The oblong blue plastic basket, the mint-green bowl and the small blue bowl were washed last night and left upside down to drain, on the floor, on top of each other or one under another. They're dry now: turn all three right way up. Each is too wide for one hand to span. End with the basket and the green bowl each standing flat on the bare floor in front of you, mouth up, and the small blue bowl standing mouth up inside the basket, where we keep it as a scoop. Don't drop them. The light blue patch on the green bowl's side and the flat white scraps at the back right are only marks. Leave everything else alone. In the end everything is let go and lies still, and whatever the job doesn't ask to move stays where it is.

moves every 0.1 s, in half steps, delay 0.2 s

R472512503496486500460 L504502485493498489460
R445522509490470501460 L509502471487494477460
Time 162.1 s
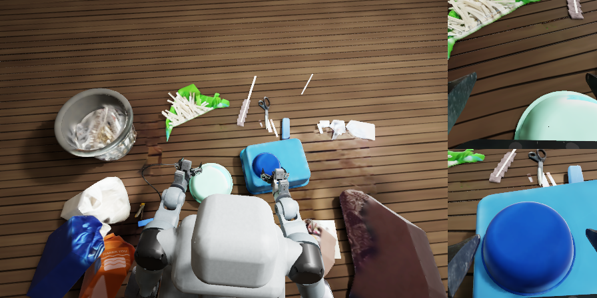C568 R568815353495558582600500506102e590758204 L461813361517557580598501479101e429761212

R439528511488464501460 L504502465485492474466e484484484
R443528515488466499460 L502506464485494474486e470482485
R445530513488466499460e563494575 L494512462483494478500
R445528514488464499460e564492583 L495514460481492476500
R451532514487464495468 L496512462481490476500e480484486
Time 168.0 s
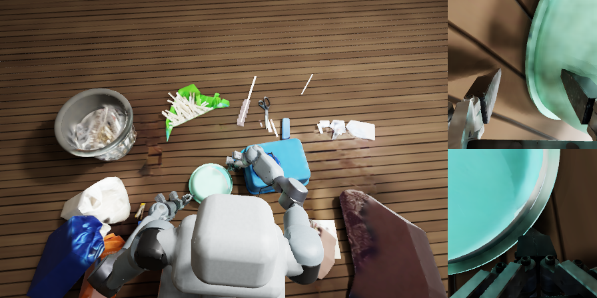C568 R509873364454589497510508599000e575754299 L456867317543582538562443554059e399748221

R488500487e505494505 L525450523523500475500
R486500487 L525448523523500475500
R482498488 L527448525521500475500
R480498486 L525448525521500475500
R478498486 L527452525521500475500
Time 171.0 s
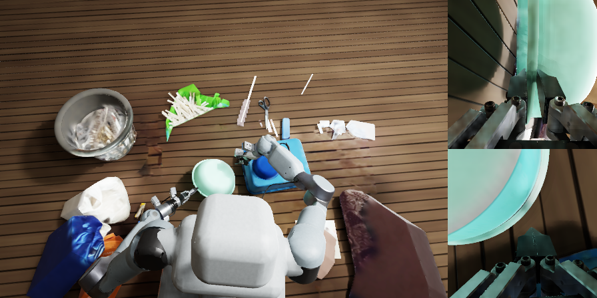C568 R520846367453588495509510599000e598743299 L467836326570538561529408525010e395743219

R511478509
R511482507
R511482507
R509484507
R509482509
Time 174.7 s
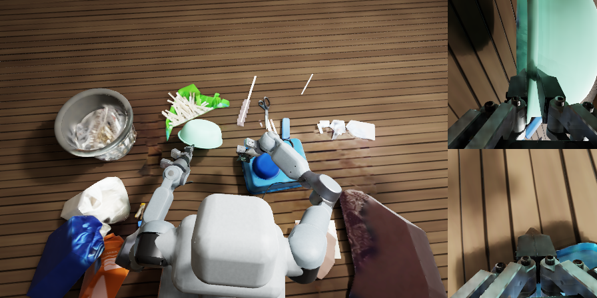C568 R522838368453588496509509599000e603740299 L460813381519563575519422560010e413764240

L502500502515548559491e447468530
L502502500516554565491
L502500500516560569491
L502500502519562572491
L502500502518560570491
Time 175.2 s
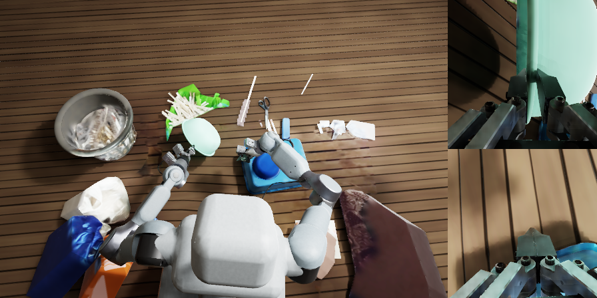C568 R522838368453588496509509599000e603740299 L460813381519563575576442530010e400756247

L502502500516560571491
L498502500518558570491e465458542
L500500502518558570491e471458542
L500502500516560571491
L498498502518560570491
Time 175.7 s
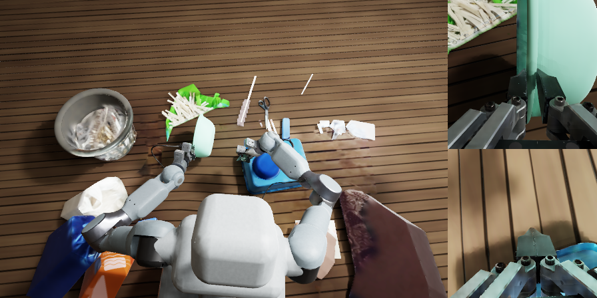C568 R522838368453588496509509599000e603740299 L460813381519563575596503473010e387743259

L496498502519558572492
L500500502519558572492
L502496504518560570492
L498496504518556564492
L496496504517550560492
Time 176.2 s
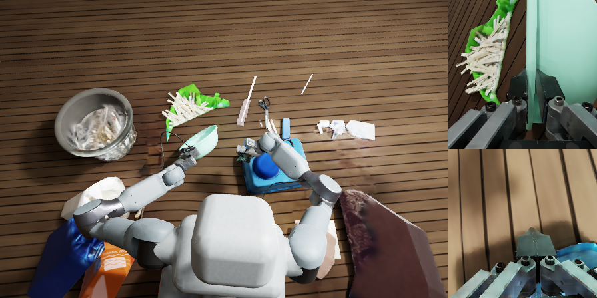C568 R522838368453588496509509599000e603740299 L461814381519564575546562436009e381732271

L496498504514542553492
L498498504511538545492
L498524502519520522492
L496552498526504501492
L492560485514500498492
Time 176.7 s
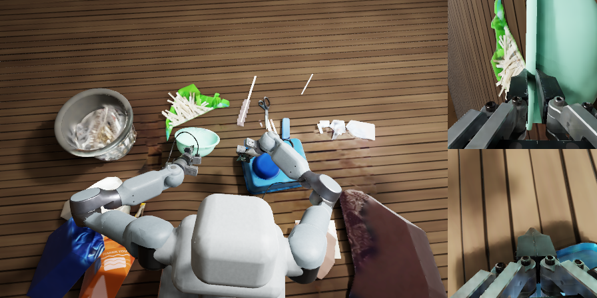C568 R522838368453588496509509599000e603740299 L461814381520562576487579440009e380725279

L485560478514500498492e514546468
L486550486524500495492e521556459
L481574460514498498492
L475568455508496501492
L475560461
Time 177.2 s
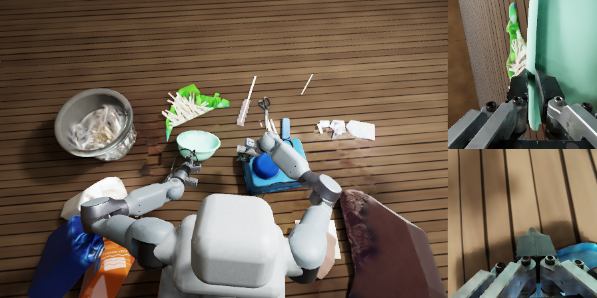C568 R522838368453588496509509599000e603740299 L461825378523546586489589456009e384735274

L479562458500498502492
L481556462
L481554462500500502492
L482548470
L485544476e513522476
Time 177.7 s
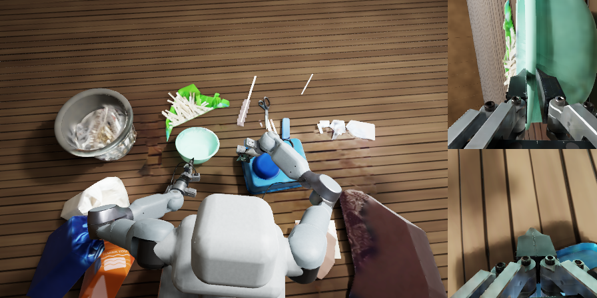C568 R522838368453588496509509599000e603740299 L459837369523541588490591460010e387742268

L487542475500500502490e515522476
L486538480
L486528487
L489522489
L489522489
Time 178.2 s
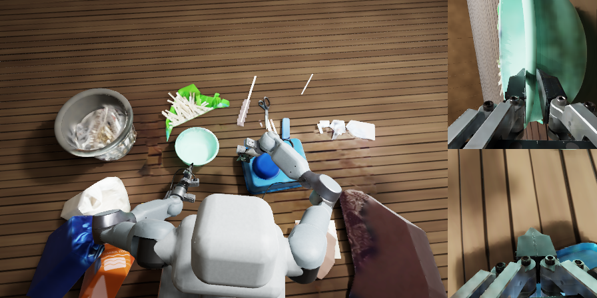C568 R522838368453588496509509599000e603740299 L457844365523540589490592461012e390746265

L490524487
L490524487
L490522487
L493520489
L493514491
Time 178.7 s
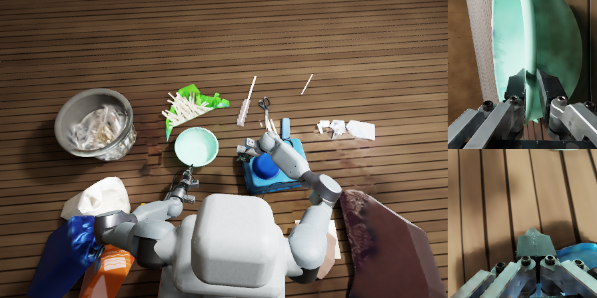C568 R522838368453588496509509599000e603740299 L457847364523540589490592461012e391747264

L493510493
L493510495
L493510495e503504490
L493508493e503504490
L495508495
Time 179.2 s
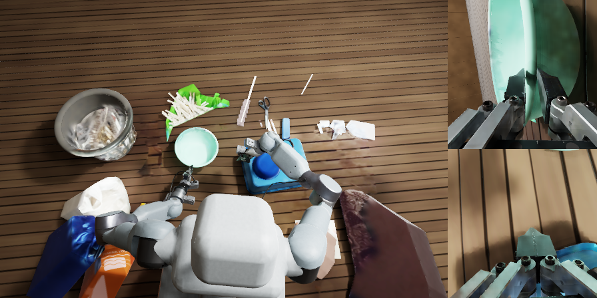C568 R522838368453588496509509599000e603740299 L456849363523540589490592461012e392748264

L496504496
L498502498
hold
hold
hold
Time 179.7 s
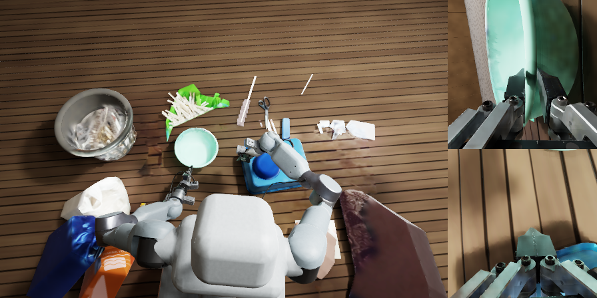C568 R522838368453588496509509599000e603740299 L456849362523541589489591461013e392748263

hold
hold
L500500500500500500533
L500500500500500500533
L502496504502500498527
L503494506502500498509
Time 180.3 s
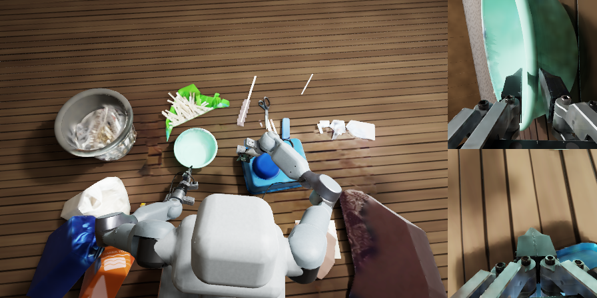C568 R522838368453588496509509599000e603740299 L455850362522542588489591460026e392748263

L502496504
L502496504
L502496504
L502496502
L498490484
L492482465
L486474451
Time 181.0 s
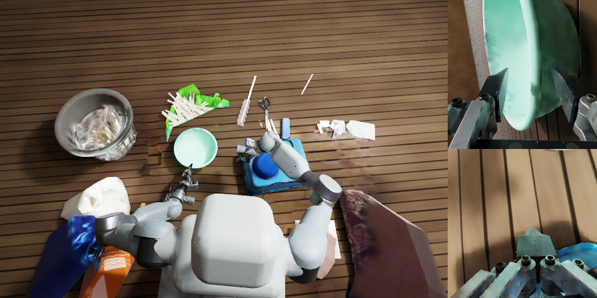C568 R522838368453588496509509599000e603740299 L456849362523541589490591461044e391747262

L490464451
L496434462
L499412472
L504398481e457438479
L508398483e461436478
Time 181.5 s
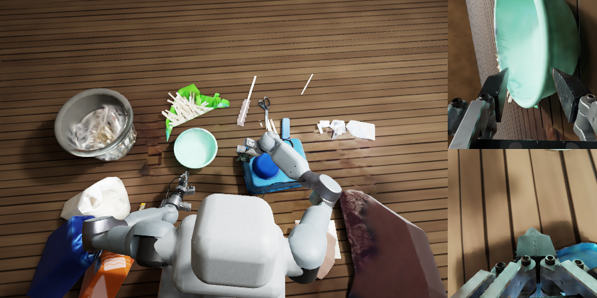C568 R522838368453588496509509599000e603740299 L452838353522541589489591461044e384739258

L507438489
L507478493
L501502494
L498504496
L498504496
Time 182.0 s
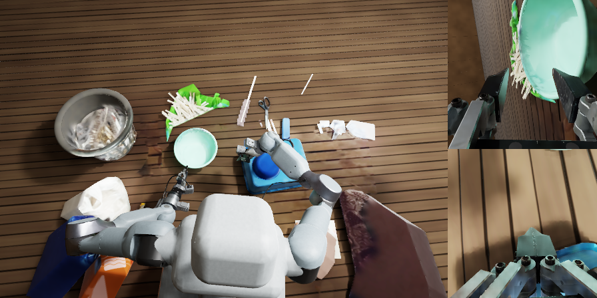C568 R522838368453588496509509599000e603740299 L453822351523540589490592461044e377729255

L498504496
L498504496
L500502498
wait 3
R524482501500502502500 L528500501496510502496
R546462501498506502500 L557500503490520503500
R553456504498506502500 L561494509490520501500
R545458503498504502500 L563492509492520503500
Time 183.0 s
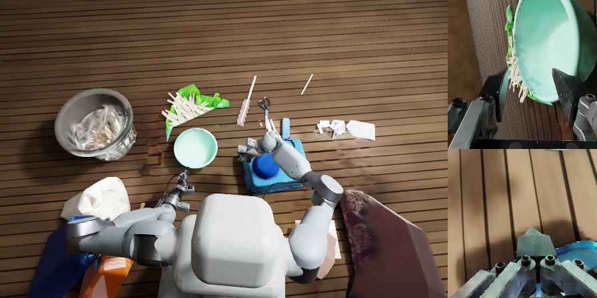C568 R525836368453588496510510599000e605739298 L456824349526544586486590458042e377728256

R548460500498506502500 L573494505491524505500
R547468503498506502500 L563492507492520503500
R547472503498506502500 L563490509492520503500e507510511
R550472500498506502500 L571496506489524505500e510516515
R549476502 L562490511492520503500
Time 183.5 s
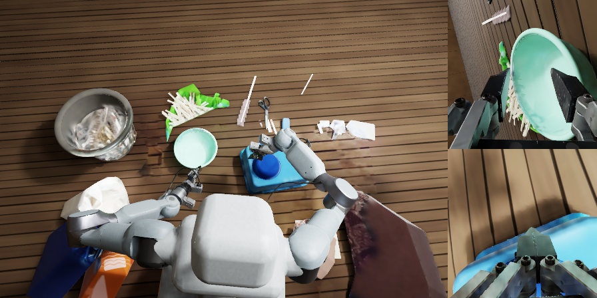C568 R538827368451587497516512598000e615734293 L472824350540553575474585454041e377728263

R547480503498504502500 L560488513495520505500
R548480500496506504500 L569496508491524507500
R551486502498506502500 L563490509495520505500
R551488504498506500500 L562490511495520507500
R553488502496506502500 L569498504491524509500
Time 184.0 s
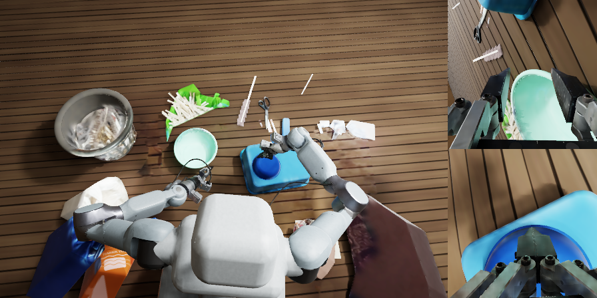C568 R551821368449586498520514597000e621730289 L488824351550562561460578452041e381732269

R551490504498506502500 L564492511495520505500
R553496504498506500500 L558494511495520507500
R555498502498506502500 L563500509493524511500
R553498502498506502500 L560492513497520508500
R555502502496508502500 L558496511497520508500
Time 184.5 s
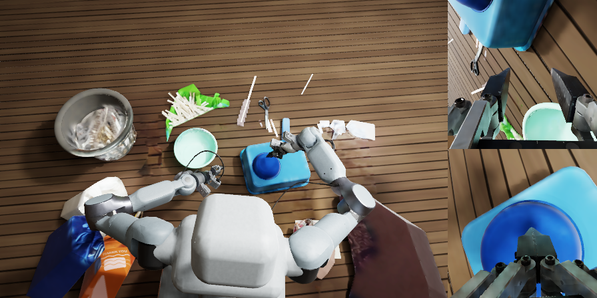C568 R563819368448585499524516596000e624727286 L504824351556570545446571456041e387737278

R552506500496506502500 L565502506493524511500
R552508500498506500500 L560494511495520509500e547524543
R552512500496506500500 L556496514497520508500e549522543
R550514500496506502500 L555500510497520510500
R549514502498508502500 L556496514497518508500
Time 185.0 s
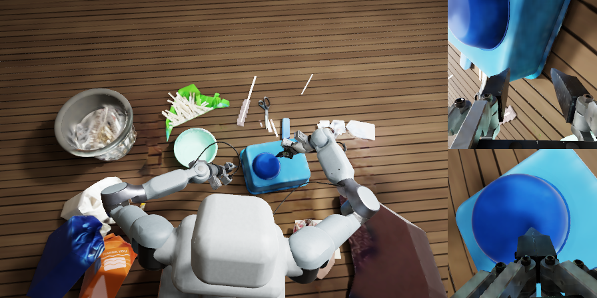C568 R576820369447585500528518594000e627726285 L519824351557577530432564464041e398742291

R526508501 L531498508499510506500
R524512497e501492508 L523500509499508506500
R524514497498502500500e497492512 L525502503499510506500
R530514500 L531496506500510504500
R522510501498504500500 L521500506498508504500
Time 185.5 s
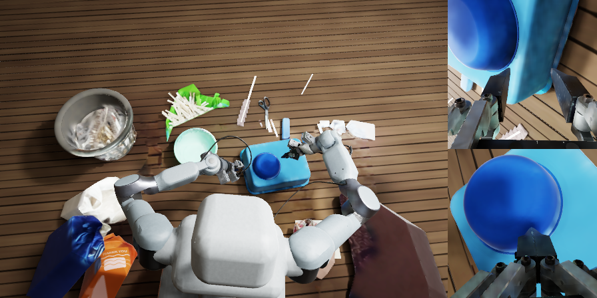C568 R584823369445584501531520593000e627725285 L529824352555581520424558472041e407745299

R514508502 L519500504498506502500
R510508501 L515500506500506502500
R510508501 L514500502500506504500
R512508501498502502500 L515500504500506504500
R512508501 L517498504
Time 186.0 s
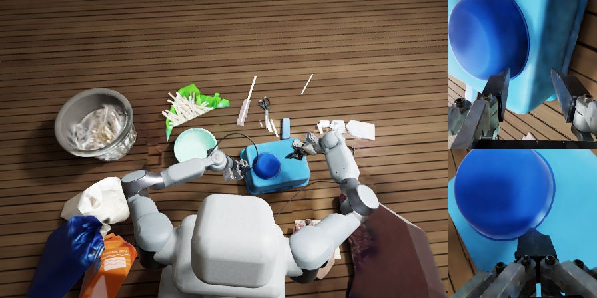C568 R590825369446584501533520592000e626725286 L535824353554583516421556476041e413745304

R508504501e499490510 L508500503
Re503488508
hold
hold
hold
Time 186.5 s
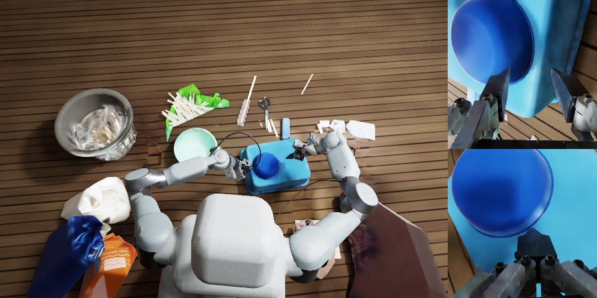C568 R591826369445583501534522592000e625724288 L537824353553584515419555478041e416745306

hold
R500526502 L505524505
R498550504 L511548507
R492566497 L513562505
R489566493 L512562503
R491554491 L510552503
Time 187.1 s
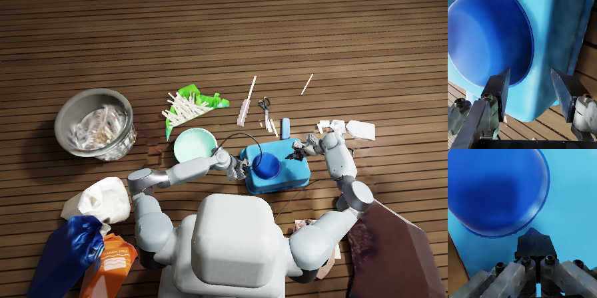C568 R591832370445583501534521592000e623727290 L539829354553583515419555478041e418747306

R489542491 L508542501
R489526493 L510526503
R485514492 L512512503
R483506492 L516504502
R481504492 L517500504
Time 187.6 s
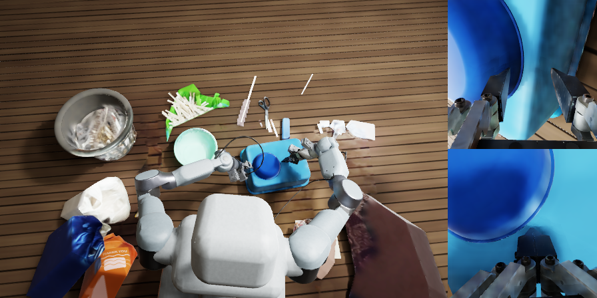C568 R588841369445584501534521592000e617732292 L542839355553584515419555478041e424750306

R479502490 L521496508
R473502489 L521492510
R481502490 L517488506
R479502490 L514482502
R479502490 L519472504503502490500
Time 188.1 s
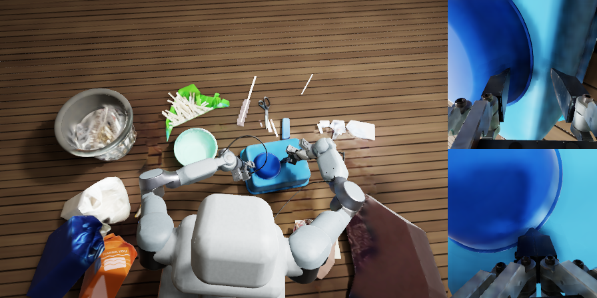C568 R586842369446584502536520591000e619731290 L545839356552584515419554478040e427750307

R481502490 L525462505504502481500
R481502490 L533452506507500471500
R479504490 L541446503510502465500
R477504491 L546446501510502463500
R475504491 L550446500508502463500
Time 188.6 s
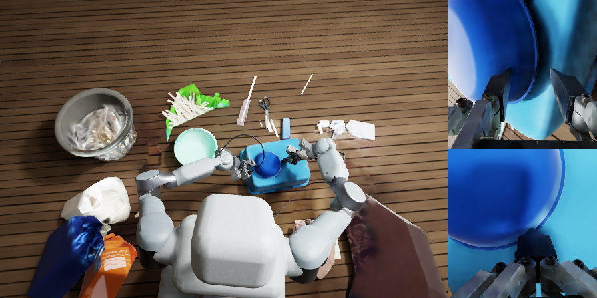C568 R587842369446584503536520591000e619731290 L547833358561577518426564480039e424750305

R473504491498496504500 L554446498508502463500
R469502492498496504500 L552452496508502465500
R473500493498494504500e493498511 L545462493505502471493
R479500494497494506500e492498515 L538468496504502479492
R500486500499496506500 L540468499506502479490
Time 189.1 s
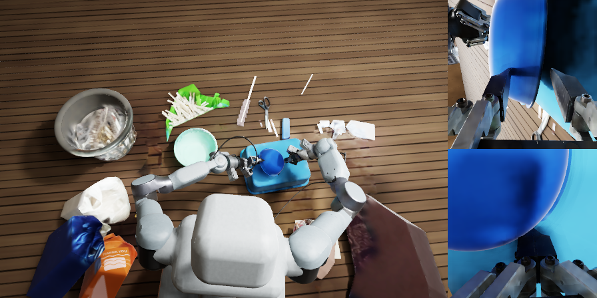C568 R588842369447585503537519591000e620731290 L557820361582553523449585487038e421752301

R521476506 L544464499505502477494
R538456512 L534478498502500482492
R550448512 L527484505502500486495
R547452509 L521486508503500488500
R535446506 L511494505501500494476
